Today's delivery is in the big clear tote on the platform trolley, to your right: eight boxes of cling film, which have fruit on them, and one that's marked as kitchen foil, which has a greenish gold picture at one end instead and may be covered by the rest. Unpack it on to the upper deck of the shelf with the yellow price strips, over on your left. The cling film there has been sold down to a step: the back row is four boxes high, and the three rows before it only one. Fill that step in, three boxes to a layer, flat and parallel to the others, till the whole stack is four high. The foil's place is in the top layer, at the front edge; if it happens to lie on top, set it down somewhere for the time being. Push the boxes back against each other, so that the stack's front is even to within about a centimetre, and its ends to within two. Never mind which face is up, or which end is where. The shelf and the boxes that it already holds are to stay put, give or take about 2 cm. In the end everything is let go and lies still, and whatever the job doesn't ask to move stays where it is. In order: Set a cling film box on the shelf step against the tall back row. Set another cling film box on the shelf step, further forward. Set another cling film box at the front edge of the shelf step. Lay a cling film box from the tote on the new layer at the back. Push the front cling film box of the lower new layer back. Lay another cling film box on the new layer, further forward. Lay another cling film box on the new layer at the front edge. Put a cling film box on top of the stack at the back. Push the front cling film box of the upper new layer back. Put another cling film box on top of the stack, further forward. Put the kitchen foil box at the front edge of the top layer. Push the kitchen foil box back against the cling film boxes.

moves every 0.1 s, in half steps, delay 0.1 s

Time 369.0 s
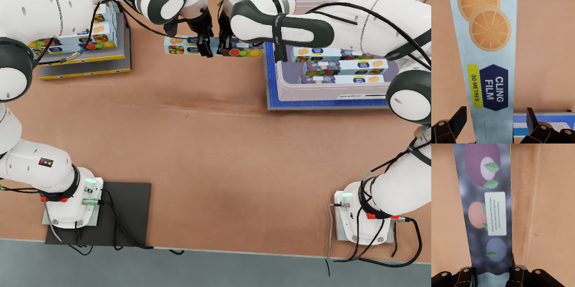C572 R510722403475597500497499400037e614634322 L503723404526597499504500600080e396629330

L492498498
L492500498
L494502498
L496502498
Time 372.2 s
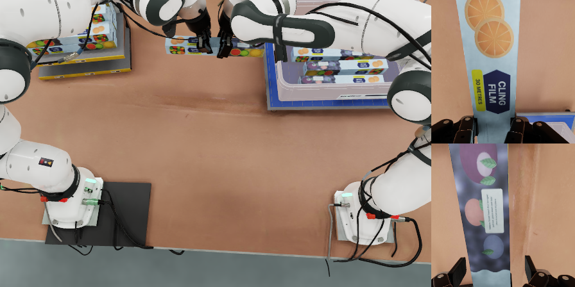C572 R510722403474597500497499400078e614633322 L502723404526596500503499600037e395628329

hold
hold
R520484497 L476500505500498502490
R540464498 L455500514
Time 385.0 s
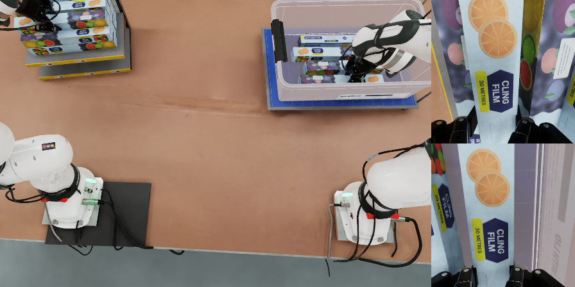C572 R636774400479598493502493400037e641627319 L361737440527592527489475596049e372623320

R500500496
R500500496
hold
hold
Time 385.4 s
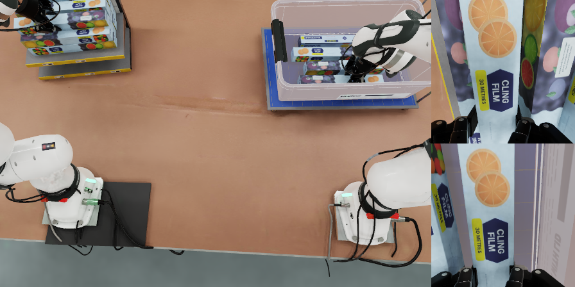C572 R636774399479598493502493400037e641627319 L361736440527593527489475596049e372623319

hold
R502478496 L500492498
R502456496 L500484496
R502426498 L500474494
R506398502 L500468492
R508396502 L498470492
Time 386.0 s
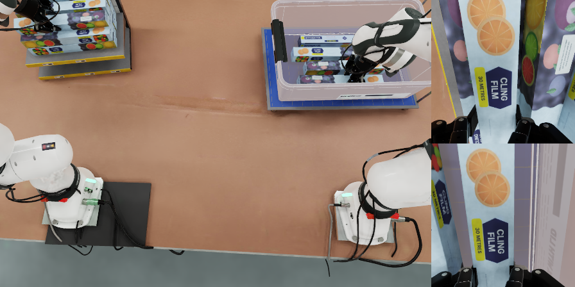C572 R635772399479597490502490400037e641626317 L362735439528592527489475596049e372622318

R508386500508500500490 L498470492
R508382496506500498490 L496472490
R510376494506500498490 L495470488
R510398496506500498490 L494478490
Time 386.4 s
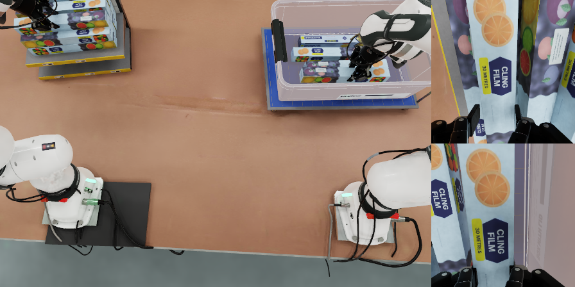C572 R635761400479597490502491400037e641624310 L362731438528592527490475596049e373622315

R510380496506500498490 L493460484498496504500
R512360493506500498490 L493442478498494504500
R510354496 L517438471496496504531
R508354498506500498490 L537440468494496504531
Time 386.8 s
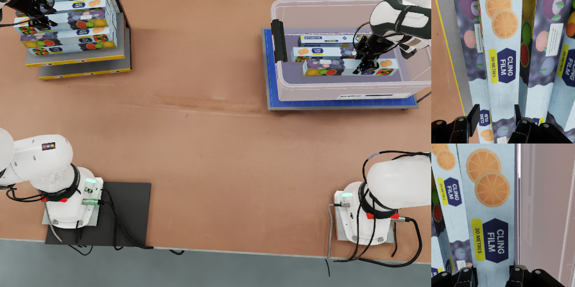C572 R635745400479597490502490401037e641621301 L364725436529592527490475596049e374621310

R508364496508500498490 L557450467494498506531
R510400496506500498490 L549470478494496506518
R490416496506500498490 L561484481494498506505
R472428497506500498490 L567494481494498506500
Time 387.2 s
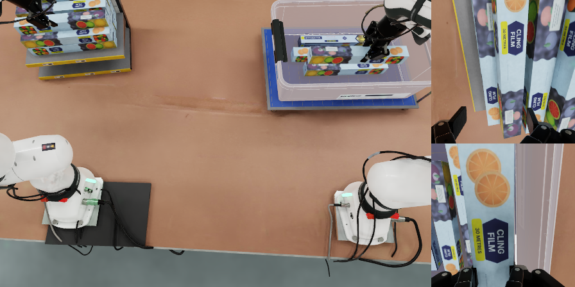C572 R633728400478597491502491400037e641620293 L371717432530592525491476597080e376620303

R452426498506500498490 L577498480492498506500
R456436498506500498490 L561498485494498506500
R442450499506500498490 L563496485494498506500
R432464497508500498490 L565492483494498506500
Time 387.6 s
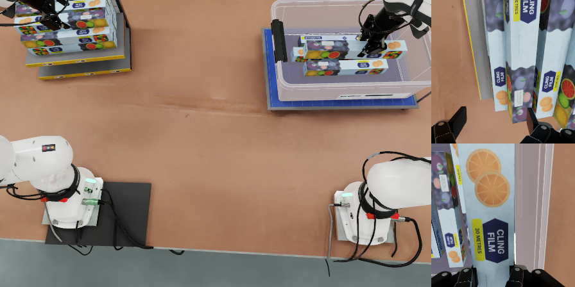C572 R627721400479597491501491400037e640620290 L383716429530593522492479597080e378620300

R418474498508502500490 L575492480494498508500
R434476499508502500490 L559492485494498508500
R428478503510502502490 L563492485494498508500
R424478508510502504490 L565492485494498506500
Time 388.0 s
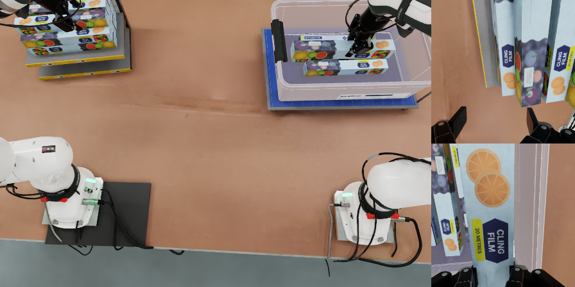C572 R617720399480598490501490400037e639620290 L393716426530593520494481598080e380620298

R412480510510504506490 L575492484494498506500
R428480511510504506490 L560492489496498506500
R425482514510504506490 L563492487496498506500
R419486516510502506490 L567490487496498506500
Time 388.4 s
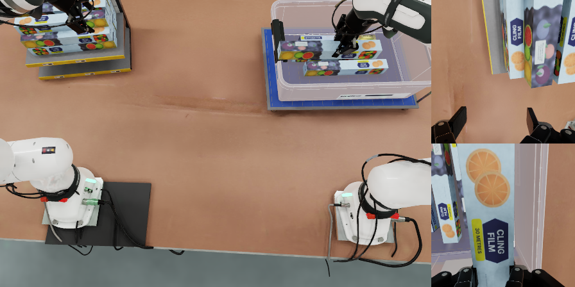C572 R605720398480598491501491400037e637620290 L405715423530594517496484599080e381620296

R409488518510504506490 L577490484494498506500
R423488518508502506490 L562490489496496506500
R419490520508502506490 L566488491496496506500
R415490524506502506490 L570486493496498506500
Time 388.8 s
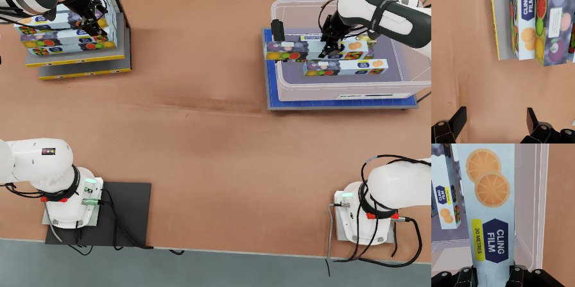C572 R593720398480598493501493400037e636620290 L417714419530594514497487599080e383620295

R405490525506504506490 L580486490496498506500
R421490524506504506490 L564486497496498506500
R417490524506504506490 L568486497496498506500
R413490524508502506490 L572486497496498506500
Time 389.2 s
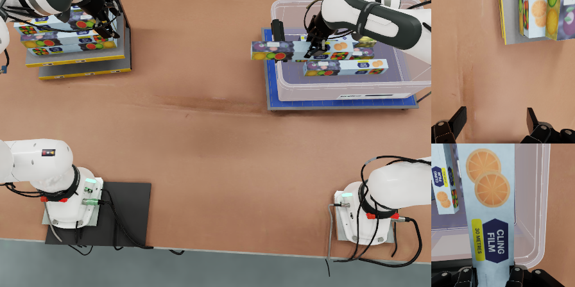C572 R582721398480598494500493400037e634620293 L428713416529595512498489599080e384620294

R405490525508502508490 L584486496496500506500
R421488524508502506490 L570490503496498506500
R419490524506502506490 L574490502496498504500
R415488526506502506490 L578492504494498504500
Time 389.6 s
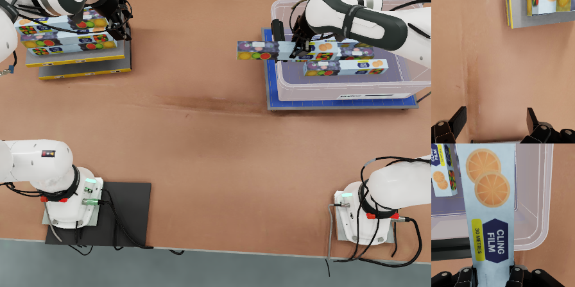C572 R571721398479598495500494400037e632621296 L437712412528595510499490599080e385620294

R407488526508504506490 L588494504492500504500
R423488526508502504490 L575496510494500502500
R421490526508502504490 L581496512494500502500
R419490528508502502490 L585496512494500502500
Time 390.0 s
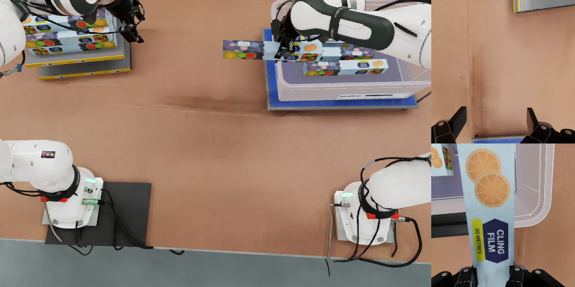C572 R558721398477597495498494400037e630622300 L448710409527596508500492600080e386620295

R409490530510502502490 L596496507492500502500
R425490530508500502490 L583496510494498502500
R421490528508500504490 L587496510494498502500
R417490530508500504490 L588496508494500502500
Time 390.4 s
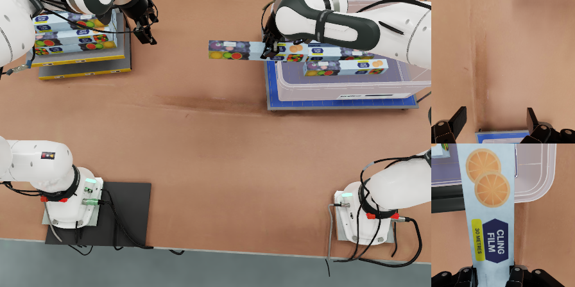C572 R546722398477597495498495400037e627624306 L460709406527596505502494600080e387620299

R407488530510502504490 L598494505492500502500
R423488528510502504490 L584494508494500500500
R419488528508500504490 L589498510494498500500
R417488528508500502490 L591504512494498500500
